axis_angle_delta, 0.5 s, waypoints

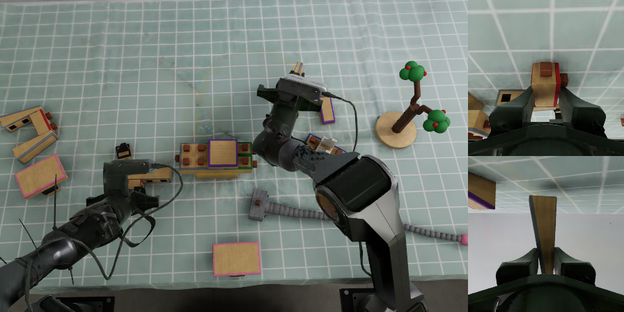R 509 -172 89, 91 -34 -24, 34 94 -5, 19. L 258 203 32, 49 -1 -87, 1 100 0, 31. Camera 3 -12 856, 38 -1 -93, -3 -100 0

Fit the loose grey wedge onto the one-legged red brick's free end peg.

right position: -0.2 -1.6 -0.9; rotation: -0.18 -0.15 -0.97 6.6; gripper: 0.0
left position: -0.1 0.1 -0.2; rotation: 0.27 0.96 0.13 0.7; gripper: 0.0
